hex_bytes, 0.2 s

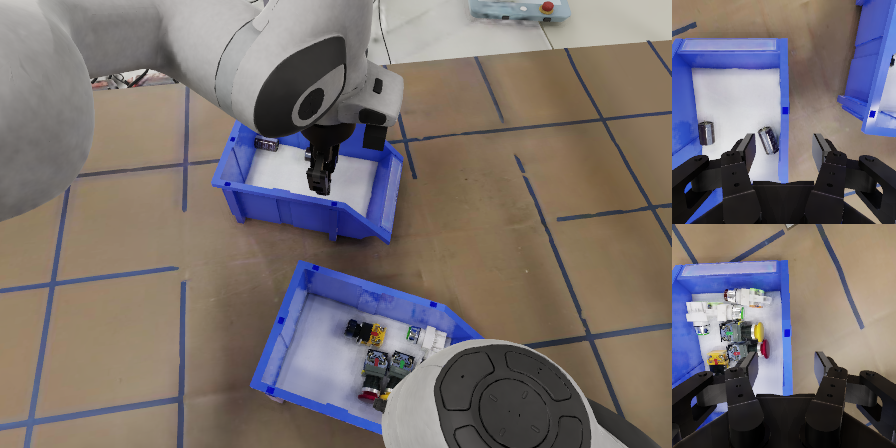R 90 551 13, 1 100 0, -33 0 -94, 51. L -4 542 368, 0 100 0, -20 0 -98, 51. Camera 777, 2 89 46, 100 -2 0

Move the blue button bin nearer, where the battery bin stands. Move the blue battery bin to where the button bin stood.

done
